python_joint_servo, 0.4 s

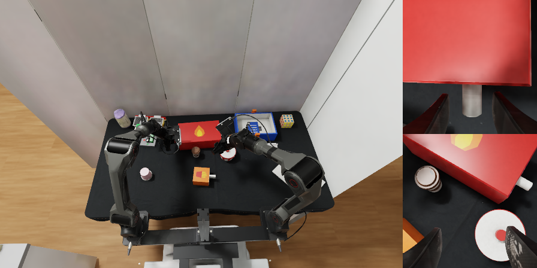R joints 35 90 -57 -3 31 0, 321 -91 165, 41 29 -87, 59 -81 1, 55. L joints -12 120 -74 -35 33 105, 430 150 58, 26 -36 -89, -96 -6 -26, 38. Camera -199 -4 1042, 55 1 -83, -3 -100 -3
right.servo_j([0.603, 1.576, -1.002, -0.045, 0.541, 0.003])
right.gripper.move(0.055)
left.servo_j([-0.206, 2.094, -1.291, -0.606, 0.571, 1.834])
left.gripper.move(0.038)

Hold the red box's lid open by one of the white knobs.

right.gripper.move(0.056)
left.servo_j([-0.212, 2.093, -1.289, -0.608, 0.568, 1.841])
